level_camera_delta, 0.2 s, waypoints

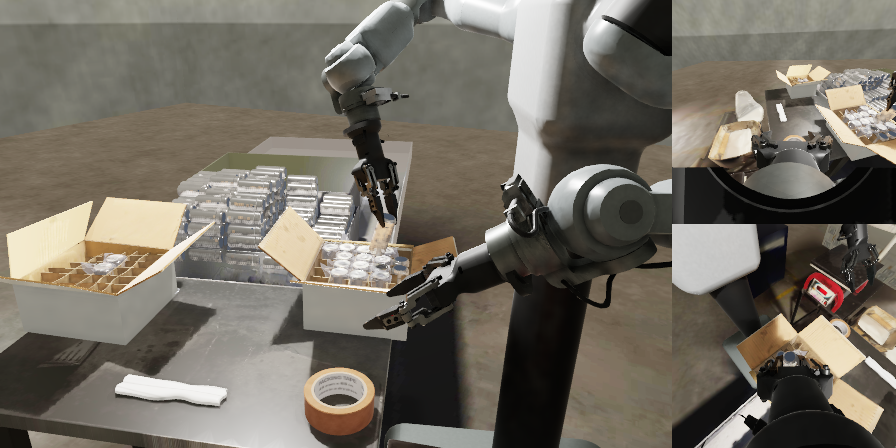R 99 358 933, 25 88 -40, -75 -9 -66, 32. L 57 348 590, -76 56 33, 40 1 91, 89. Camera 553, 0 36 93, 100 0 0

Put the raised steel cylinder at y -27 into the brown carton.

R506504457493505490468
